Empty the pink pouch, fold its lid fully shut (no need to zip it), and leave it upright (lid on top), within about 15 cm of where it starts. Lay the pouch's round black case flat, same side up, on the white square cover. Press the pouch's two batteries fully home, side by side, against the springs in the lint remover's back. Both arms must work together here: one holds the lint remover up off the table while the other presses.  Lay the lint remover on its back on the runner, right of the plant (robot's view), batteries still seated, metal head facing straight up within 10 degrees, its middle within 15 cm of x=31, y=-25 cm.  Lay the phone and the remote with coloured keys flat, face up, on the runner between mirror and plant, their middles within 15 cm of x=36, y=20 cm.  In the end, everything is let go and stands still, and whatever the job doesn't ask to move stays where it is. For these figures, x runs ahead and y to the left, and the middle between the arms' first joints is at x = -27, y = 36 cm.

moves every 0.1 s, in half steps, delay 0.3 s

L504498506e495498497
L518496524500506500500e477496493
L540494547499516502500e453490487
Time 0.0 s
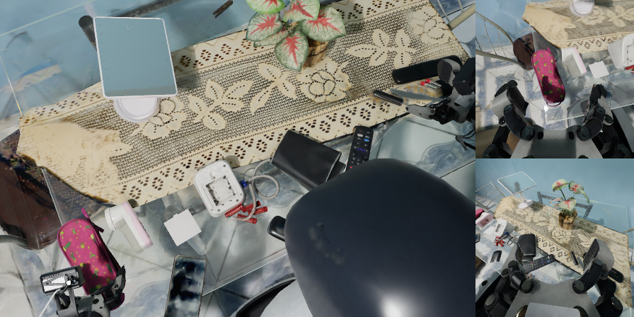C571 R596733374423527558561502579121e643745264 L427761278480557579596498526121e492747176

L562496562497522501500e433484482
L582502565496526500500e419476480
L600516556491528500500e408466479
L611536537485528499500e400454482
L615554514478528499500e399446486
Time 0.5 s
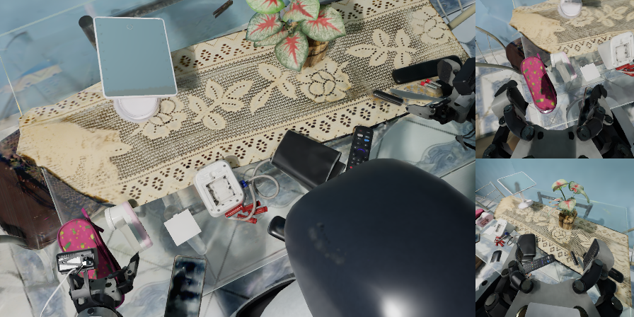C571 R596733374423527558561502579121e643745264 L438761289490559580599498514121e481743173

L611570486475526502500e400438491
L596578459472522502500e408432494
L578582437470518503500e419430499
L556576427471514504500e432434504
L537564427475510506500e447442504
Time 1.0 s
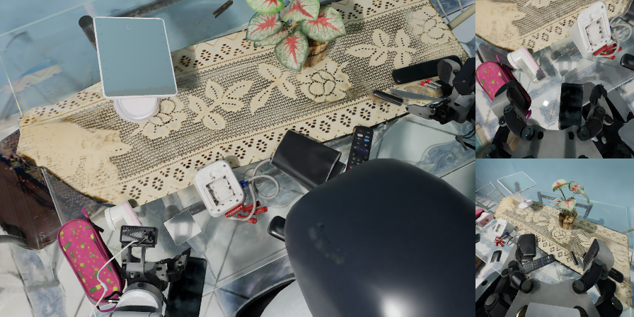C571 R596733374423527558561502579121e643745264 L464775290505573568600498494121e458730169

L523546438480506504500e463454505
L512526461488504503500e477472502
L505510485e490488502
hold
hold
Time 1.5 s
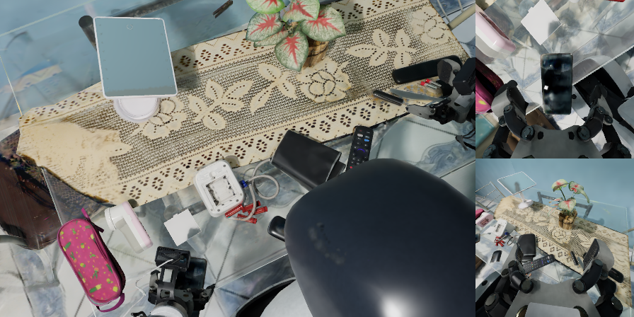C571 R596733374423527558561502579121e643745264 L473790275507585552599500487121e445718170

hold
hold
L496518485500498500482
L493538472500498500482
L492550474498498499488
L497548488
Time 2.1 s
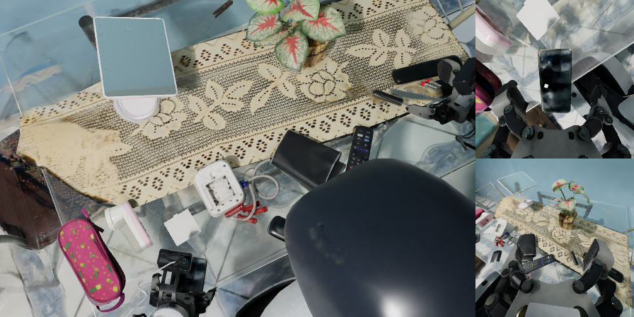C571 R596733374423527558561502579121e643745264 L473790274507585553599500487114e444717170

L500536496
L501526498
L500514500
L500506500
L499500502500500500460
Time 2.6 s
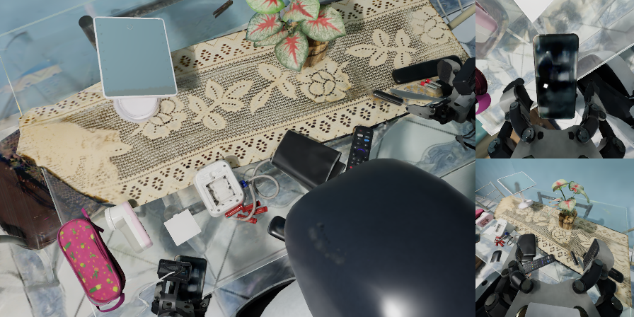C571 R596733374423527558561502579121e643745264 L472800271506585552599500488102e446717168

L502500501500500500460
L502500501500500500460
L500502500500500500460
L500502500500500500460
L501502498500500500460
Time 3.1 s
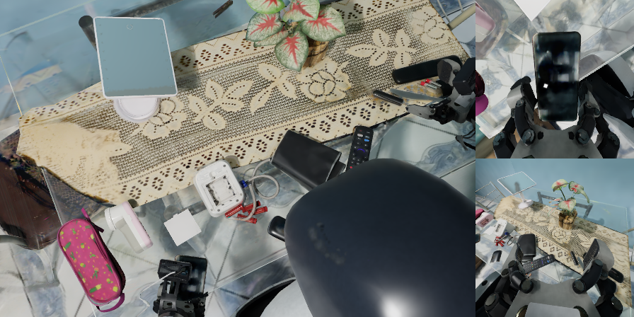C571 R596733374423527558561502579121e643745264 L472801271506585552599500488083e446718168

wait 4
L501468507
L503438517
L505412555
L507408580
L512412607505498498490
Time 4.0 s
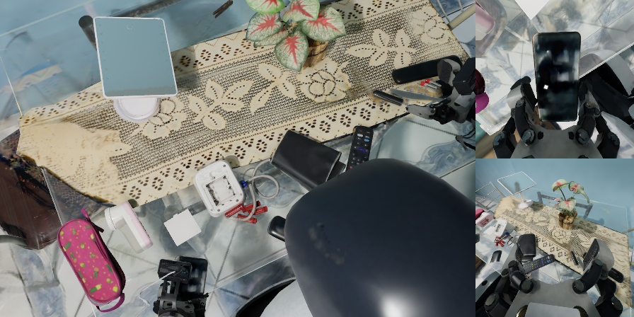C571 R596733374423527558561502579121e643745264 L472796271507586551599499489083e446720171

L517422619505496494490
L519438633505494489490
L518452641503490488490
L520460642502488486490
L522460643502488486490e501512648
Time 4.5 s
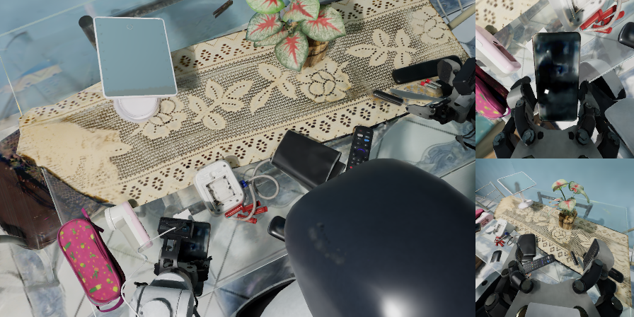C571 R596733374423527558561502579121e643745264 L476779295509586550599495491083e446732191

L521470638500488487490e497490642
L517476638500490491490
L519486639502486501490
L520494637503482512490
L523502635502484514490e541458625
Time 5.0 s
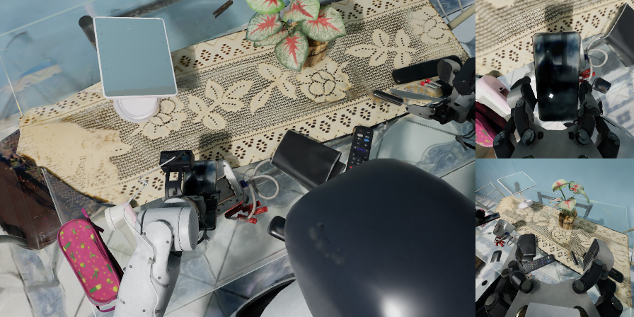C571 R596733374423527558561502579121e643745264 L481773330514586550598482503083e451739226

L523506635502484514490e551448623
L515512633502482519490
L522516632500482518490
L516544589499488511490
L508566550499494506490
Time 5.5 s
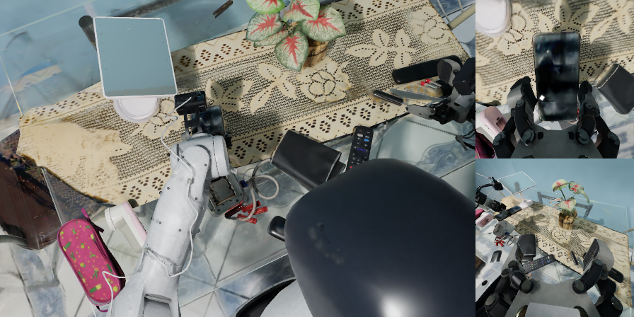C571 R596733374423527558561502579121e643745264 L486775364495585552598495519083e464732256

L496588518
L501586507
L500550500
L502516496
L502494505
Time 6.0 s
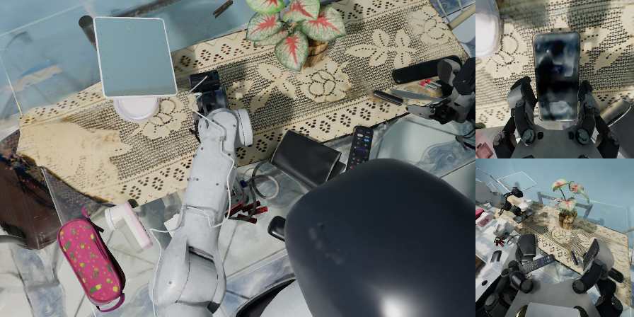C571 R596733374423527558561502579121e643745264 L488792378487585552597501524083e481725269

L502494505
L500494504
L500494504
L500494504
L501496503
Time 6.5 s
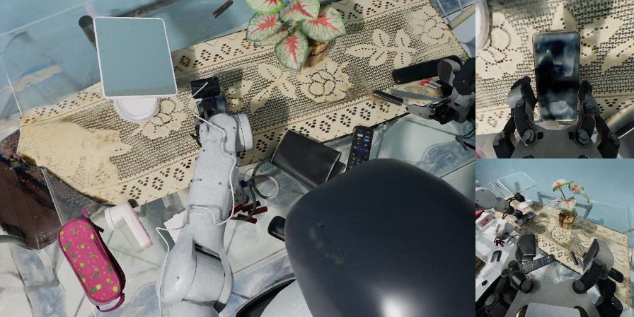C571 R596733374423527558561502579121e643745264 L488795377487585550597501524083e484724270

hold
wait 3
L500518500
L500536500
L500536496
L497524496
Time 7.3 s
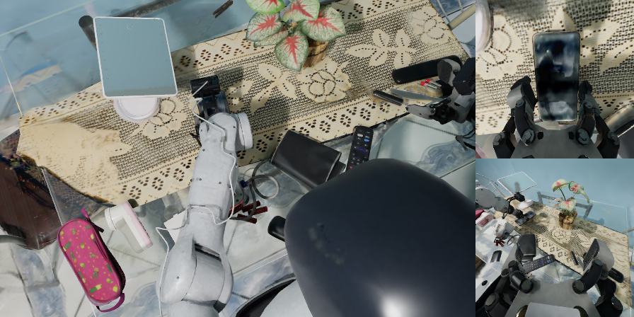C571 R596733374423527558561502579121e643745264 L489795378487585552597500524083e484724270

L498510499
L500504500
L501504498500500500515
L499504497500500500515
L499502497500500500512
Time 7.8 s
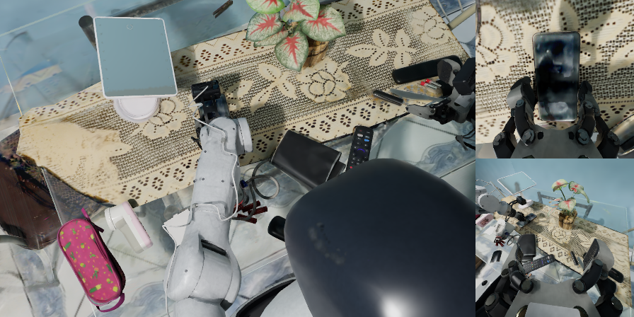C571 R596733374423527558561502579121e643745264 L488800378487585551597500524083e487723271

L495504496
L499504497
hold
hold
hold
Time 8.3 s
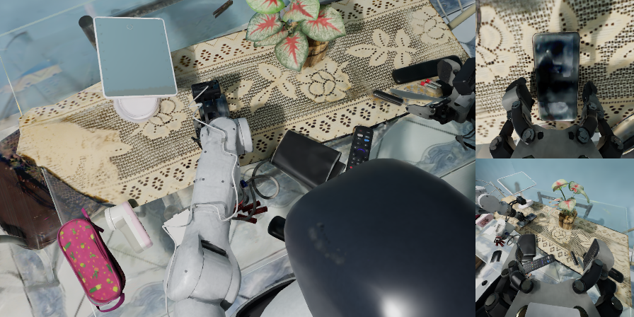C571 R596733374423527558561502579121e643745264 L489800378487585552597500524096e487723271

hold
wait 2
R488538507488524503477 L505458494
R474574512475546506477 L509418485
R458586500475550510464 L509398462
R456586495475550510476 L511398434
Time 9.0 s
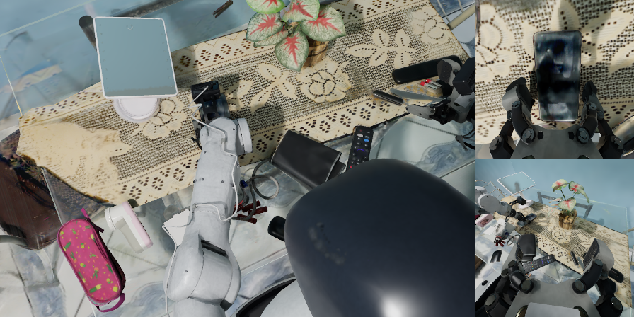C571 R596737375429530564568505573113e639747261 L489798377487586550597500525096e483725269

R459582483471546502482 L471422416506496501500
R463572476468544494493 L432440409513492501500
R465568470468542489500 L403460401510488502505
R464566468467540487500 L404462404510488502505
R464568463465540486500 L401464405510488502506
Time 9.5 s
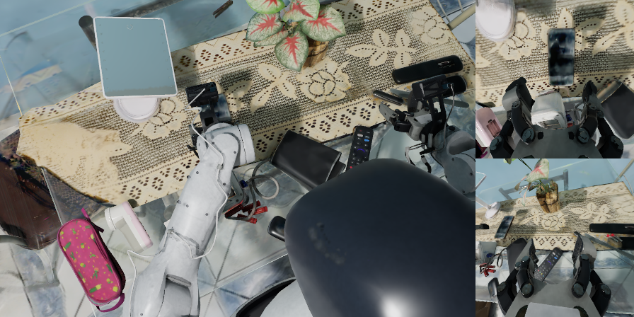C571 R590760374465549580594519529073e619755251 L483776360484583553596500528096e464732254

R461570460465540486500 L401470401508488502500
R460574459465540486500 L401480396508488502500
R461574462466540484500 L401488396510486502500
R470542479479522492500 L405502396508486502500
R479510497e453498498 L412512395508488502500
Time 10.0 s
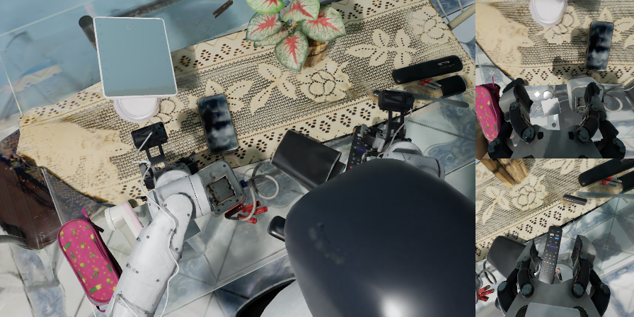C571 R586780363507576564598505483073e605758252 L458767335477578558592499538103e446734227

Re462496487 L415524394507490503500e506490364
L416532392505488503500e518484367
L419542389504488500500
L419544391504488502500
L419548389504488502500
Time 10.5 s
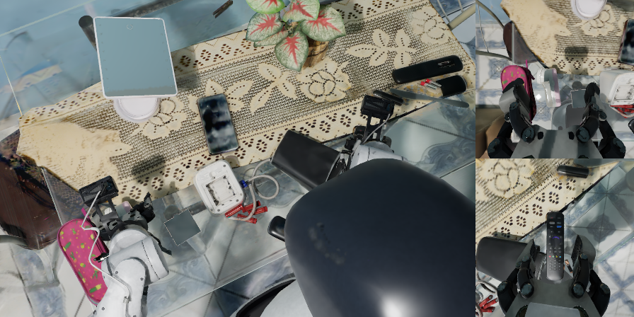C571 R582785360515581556597500474073e594759255 L435770310469572562588496548103e442731194

Re484496492 L421548390504488502500
Re484496492 L450534428499490502500
L483514470
L497500496
hold
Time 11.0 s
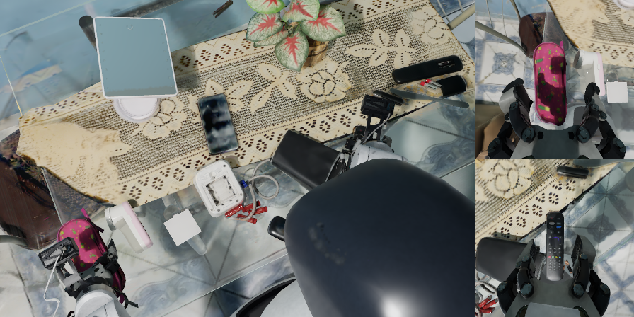C571 R582785360515581556597500474073e593759254 L418780286463569562583495555103e448723171

hold
hold
hold
hold
hold
R501530503
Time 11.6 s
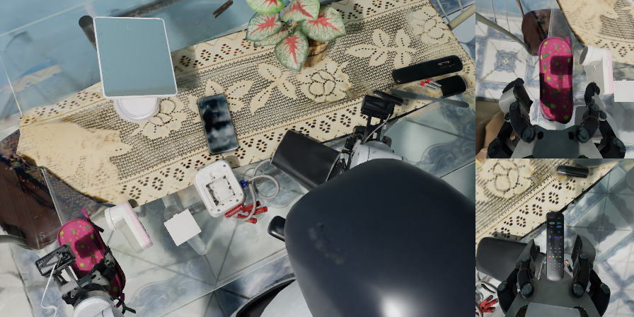C571 R582785360515581556597500474073e592759253 L417780285463569562583495556103e448722169

R503558504
R504568495
R503560495
R502544496
R501532494e526502501
R500516496e525502503
R501506498
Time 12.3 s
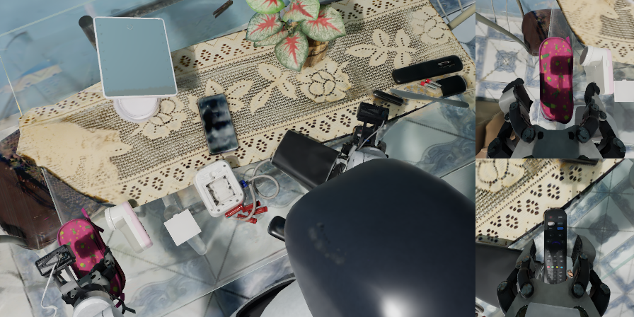C571 R582798361515581557597500474073e594758252 L417780285462569562583495556103e448722169

R500502500500500500460
R500502500500500500460
R500500500500500500460
R500500500500500500460
R501500498500500500460
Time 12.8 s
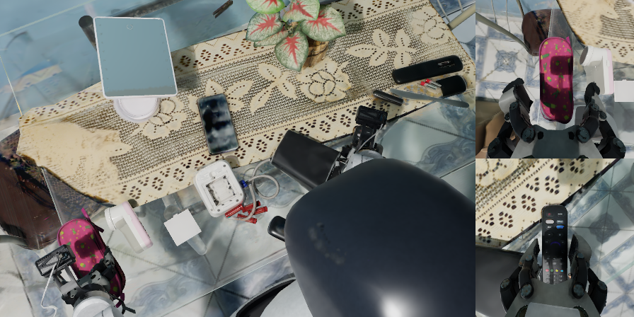C571 R582800361516581556596500474052e596758252 L417780285462569562583495556103e448722169

R500500500500500500460
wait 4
R500468500
R500434500
R470414517505488503490
R442416526505478503490
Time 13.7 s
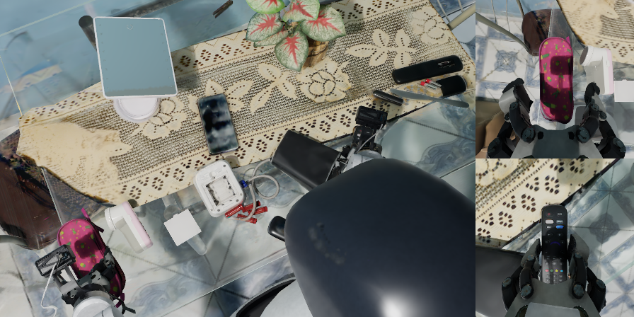C571 R582799360516582555596499473052e596759253 L417780285462569562583495556103e448722169

R407440538507464503490
R380460550509452504490e470506550
R374478552506450505490e464502554
R372480552507452508490
R377488559505456503490
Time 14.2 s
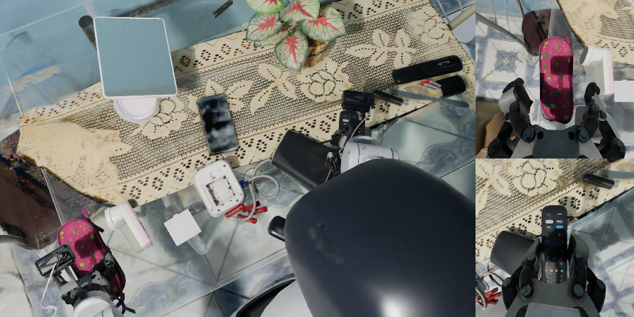C571 R565783367500580560600501499052e593760263 L417780285462569562583495556103e448722169

R380496567501460498490
R385504576500464496490
R388510582500466496490
R393518582498466495490
R395522583497466492490
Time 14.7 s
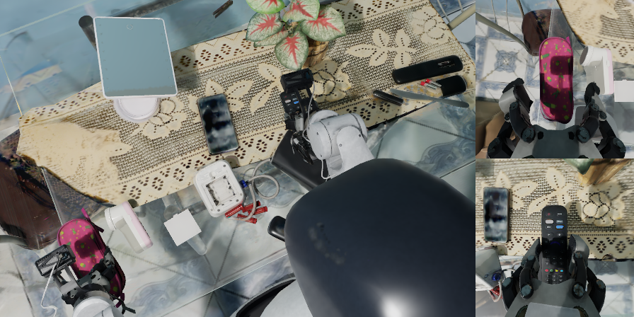C571 R533783382475579555592503538052e585757283 L417780285462569562583495556103e448722169

R419538564498480495490
R441550545501494498490
R468536516
R487508500
R495494502
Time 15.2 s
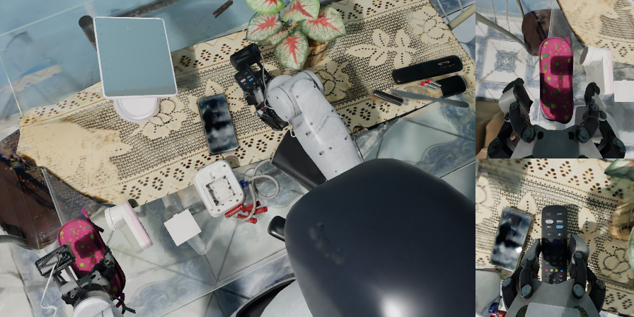C571 R510792400467581548582500557052e575749303 L417780285462569562583495556103e448722169

R496496500
R496496500
R497496501
hold
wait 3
R500518500
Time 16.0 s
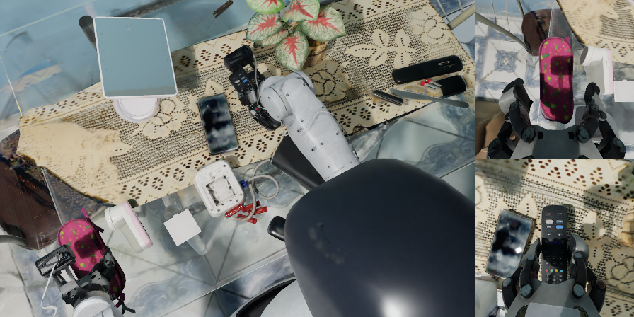C571 R509794400467581548582500558052e573747305 L417780285462569562583495556103e448722169

R500536500
R502538496
R504528497
R503516499
R503508499
R503504499500500500515
R503502499500500500515
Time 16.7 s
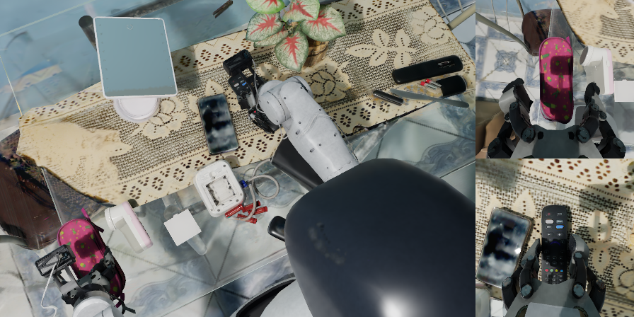C571 R508799400467581548582500558052e573747305 L417780285462569562583495556103e448722169

R503502499498500499513
R503504499
hold
hold
hold
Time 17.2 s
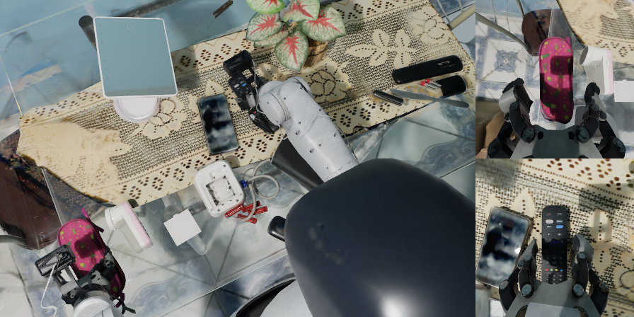C571 R508800400467581548582500558066e573747305 L417780285462569562583495556103e449722169

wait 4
L499522502
L496544503
L499552502
L499548502
L500538500500502500495
L502530501500502500495
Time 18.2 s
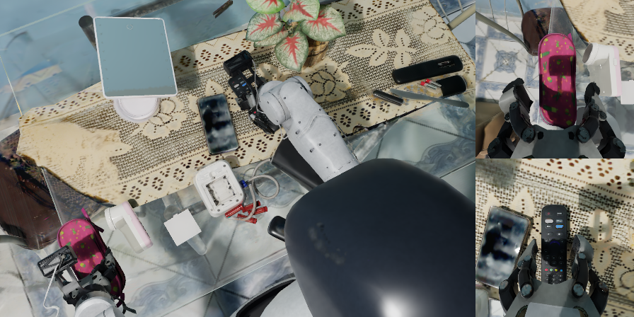C571 R508800400467582547582500558066e573747305 L416787286462569562583496555103e449724170

L502516501501500498492
L502506501501500498492
L500502500500500500492
L500500500500498500492
L501500498498498499492
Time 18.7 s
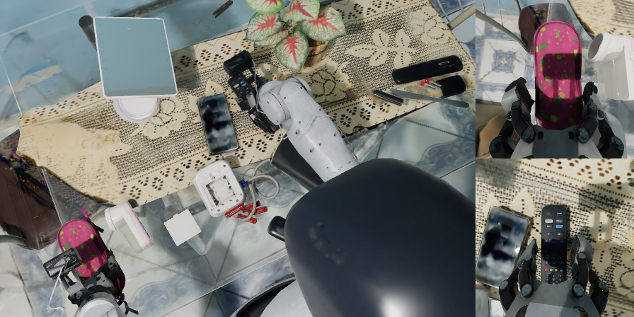C571 R508800400467582547582500558066e573747305 L416793286463568563584495554094e451727171

L503500499499500497492
L504500502501500498492
L502500501500500500495
L500500500500500500506
hold
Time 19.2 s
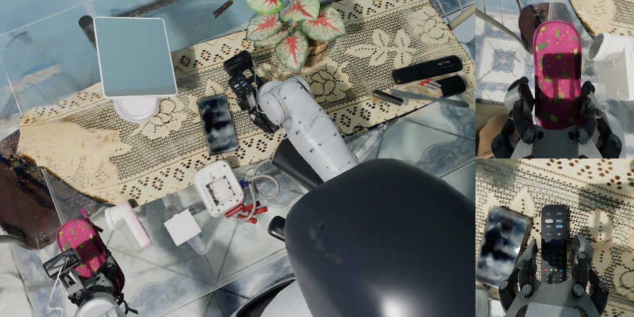C571 R508800400467582547582500558066e573747305 L416792286463569563584495555090e451727171

R503462495504500500500 L509496500506500492500
R504426491507498499500 L521490499510500483500
R508418477538490494500 L511486494519502469500
R516428461566482487500 L496482494525502461500
R518452429567478485500 L477482487525498461500
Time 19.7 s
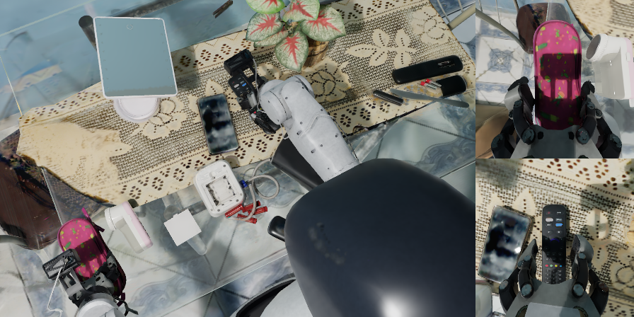C571 R509793399467581549581498558066e577749301 L419792286467568565583488554090e452727170

R518450424565476489500 L476482489528498460500
R517448411543464516500 L477486487528498460500
R516450399521450541500 L475488486526498459500
R528446403516448547505 L475490486526498459500
R530450404515450544505 L472490489526498459500
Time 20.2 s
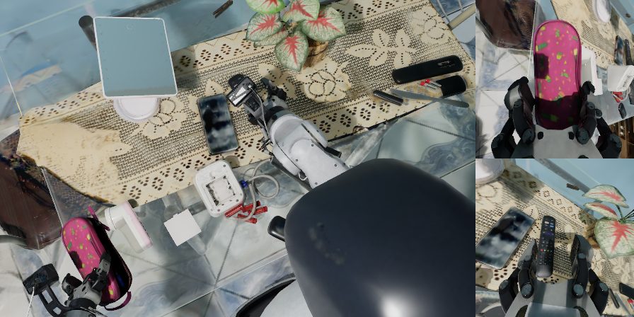C571 R512774385453545576568463563066e597758285 L418787285495557582571444543090e456727167

R530452404514450542506 L474494490526500459500
R528452403514448542500 L474494490526500459500
R527452404513448544500 L475498488527498457500
R526456406513450544500 L474500490527498457500
R516480448507472523500 L482504496516498476518
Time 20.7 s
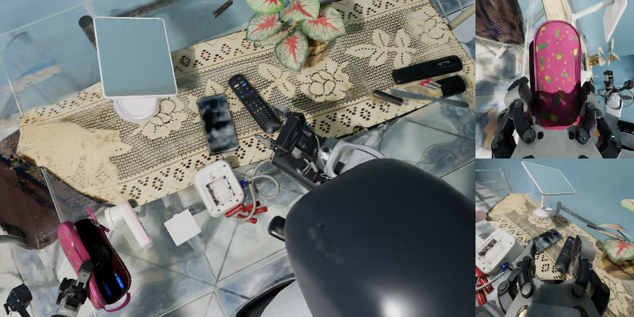C571 R516757359410504544542477588073e625756274 L414784282515533593541412525090e456732172

R505504489 L488504501504498497518
L497498501502500501512
hold
hold
hold
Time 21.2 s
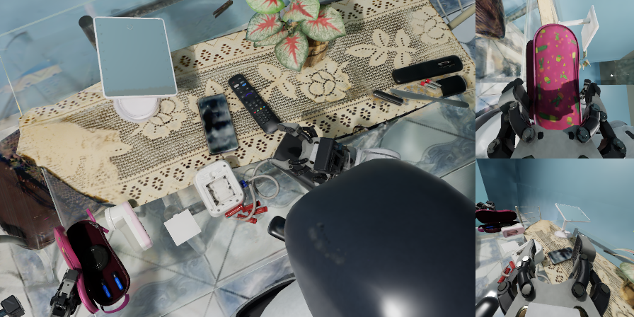C571 R519752348404484523526478594073e633752274 L411784280519519596524404514107e455735178

hold
L493494497487500518500
L487490494476498537500
L488480492474500545500
L493482492473502543500
L495480496473500543500
L499480497473500543500
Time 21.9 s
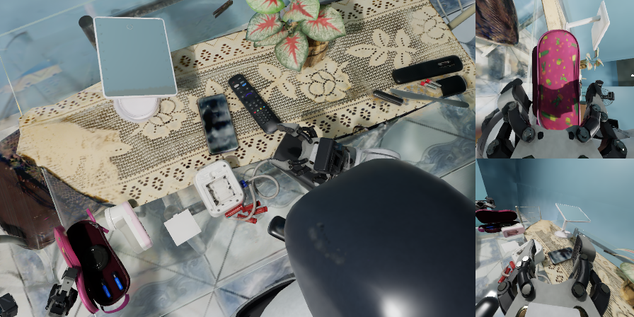C571 R519752348404484523526478594073e633752274 L408783279511535593544414527107e454730173

L507482499473502543500
L508482502473500543500
L511488505473500543500
L513492506473502543500
L504502497478502532500
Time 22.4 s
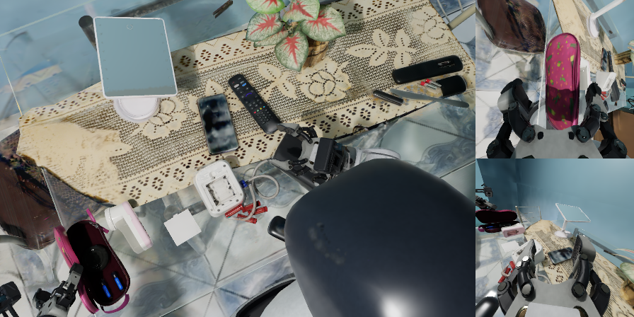C571 R519752348404484523526478594073e633752274 L406780278490559580571448547107e453721165

L492508489484502525500
L469508477491500514500
L458500472
L444488463499500502495e493478492
L444480463497500501495e493476490
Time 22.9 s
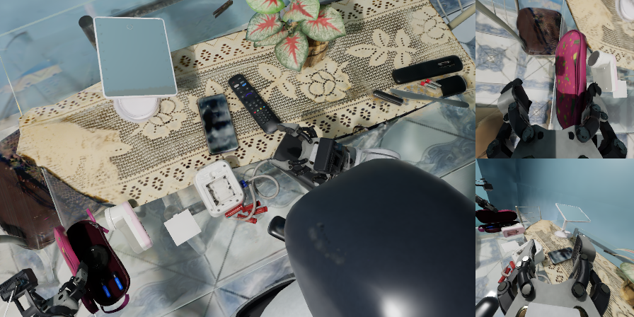C571 R519752348404484523526478594073e633752274 L405780277474567570582477553107e450716163

L449460467497498501492
L455442472499498502492
L474458485501500503492
L491486496499500502492
L503500499498500499492
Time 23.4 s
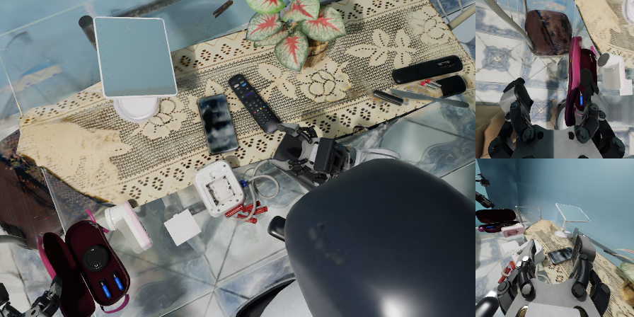C571 R519752348404484523526478594073e633752275 L392772268473567569581477553098e450712161

L502500501500502500492
L502500501500502500492
L500500500500500500492
L500500500500500500492
L500500500500500500495
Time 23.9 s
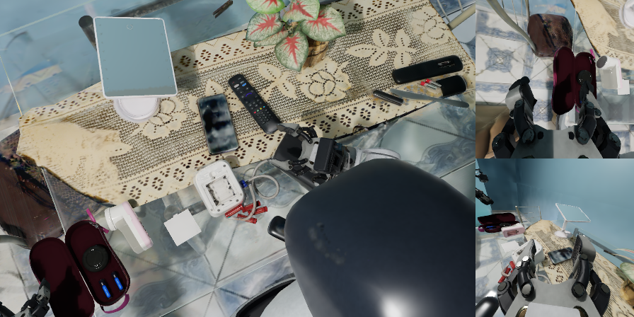C571 R519752348404484523526478594073e633752275 L391770268473567569582478553084e450711160

hold
hold
hold
L516492512486526507500
L532486526474552514500
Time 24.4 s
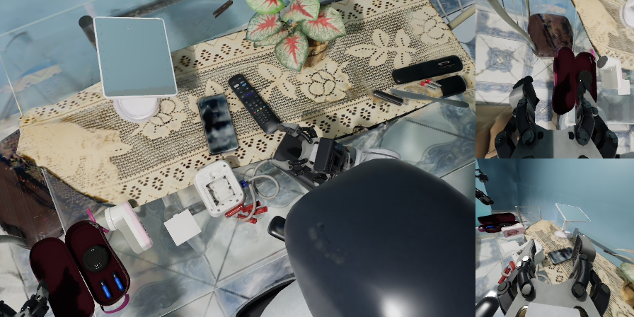C571 R519752348404484523526478594073e633752275 L391771268473567569582478553076e447708162

L531478532469558519500
L531482528467558518500
L533486529468560516500
L529490527468558516500
L530500525467558518500
L530508525467560518500
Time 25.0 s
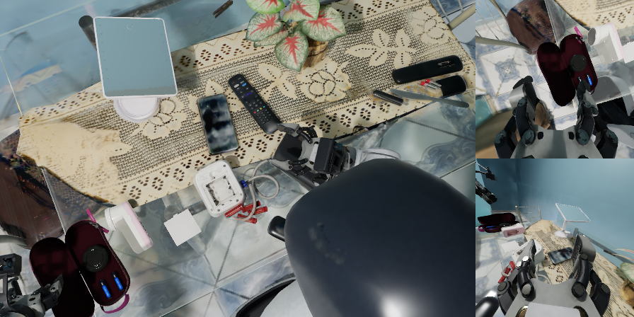C571 R519752348404484523526478594073e633752275 L401767275497582557600499508076e435693173

L532524522466560517500
L534534522465560519500
L535548523466560517500
L536554528468560516500
L534558527467560518500
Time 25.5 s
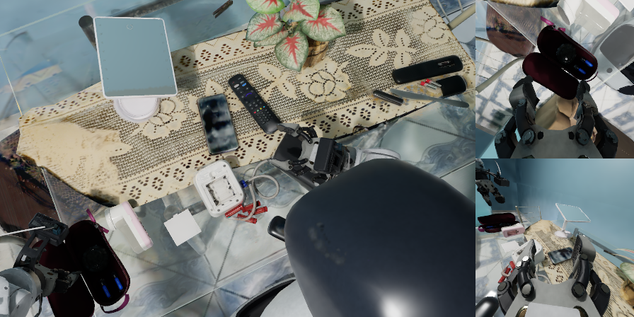C571 R519752348404484523526478594073e633752275 L410769283507596529588508453076e425669201

L534558527468560516500
L521536516481534509500
L507512503495508502500e510498531
L496500498
L496498500
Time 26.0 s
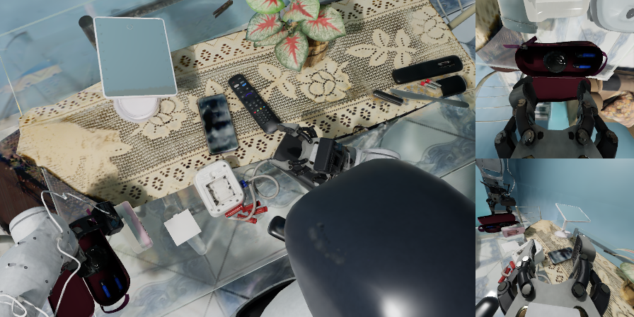C571 R519752348404484523526478594073e633752275 L418782289501600501554500416076e427664230

hold
hold
L498526499
L498552499
L502564496
L501560498
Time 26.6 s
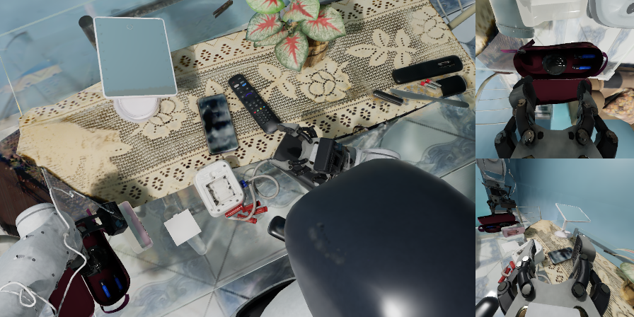C571 R519752348404484523526478594073e633752275 L417783290501600502555501416076e428666234

L501552498
L501546498
L500534500
L501526498e509510524
L500512500e509500519
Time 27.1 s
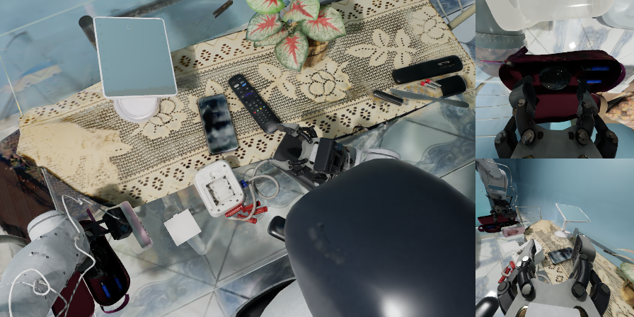C571 R519752348404484523526478594073e633752275 L417797289501600501555501416076e428673239

L497504496
L496500500499500502460
L499500502500500500460
L500500500500500500460
L498500499500500500460
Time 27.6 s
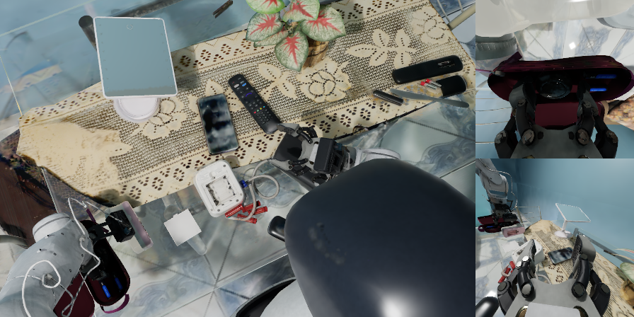C571 R519752348404484523526478594073e633752275 L418801289501600501555500416065e429675242

L498500499500500500460
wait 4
L500458500
L500414500
L522402515502508501490
L543410522502518501490
